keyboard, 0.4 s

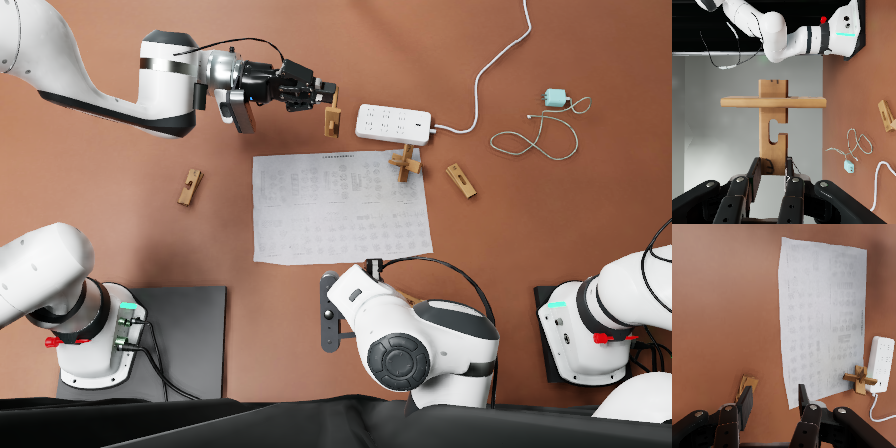R 74 879 183, -2 90 43, -3 -43 90, 48. L -4 789 542, 99 0 -16, 0 100 0, 27. Camera 1102, 1 94 33, 100 -1 0

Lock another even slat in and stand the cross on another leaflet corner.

R> d42 f30 s2 k10 e10 j5 L> x27
